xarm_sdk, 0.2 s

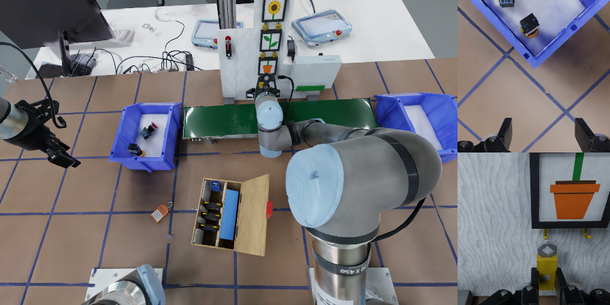R 795 -127 111, 83 -1 -56, -1 -100 0, 19. L 436 472 270, 0 0 -100, -71 -71 0, 68. Camera 183 -26 814, 41 5 -91, -1 -100 -6
right.set_servo_cartesian([794.6, -126.6, 110.5, 179.7, -56.1, -0.6])
right.set_gripper_position(188)
left.set_servo_cartesian([435.7, 472.4, 270.2, 180.0, -0.1, -45.2])
left.set_gripper_position(656)

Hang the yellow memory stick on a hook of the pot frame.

right.set_servo_cartesian([795.8, -126.7, 112.4, 179.8, -56.0, -0.7])
right.set_gripper_position(73)
left.set_servo_cartesian([435.8, 472.5, 270.3, 179.9, 0.0, -45.1])
left.set_gripper_position(654)
